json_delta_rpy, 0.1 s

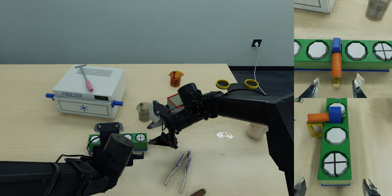R 414 12 60, -2 82 -57, 100 3 0, 65. L 344 123 77, 82 2 -58, 4 -100 1, 39. Camera -34 30 605, 76 0 -65, -1 -100 0

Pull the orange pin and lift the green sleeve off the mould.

{"right": {"position": {"x": 0.1, "y": 5.0, "z": -3.7}, "rotation": {"roll": 0.0, "pitch": 0.2, "yaw": -0.3}, "grip": 0.76}, "left": {"position": {"x": 5.6, "y": -0.2, "z": -4.5}, "grip": 0.45}}
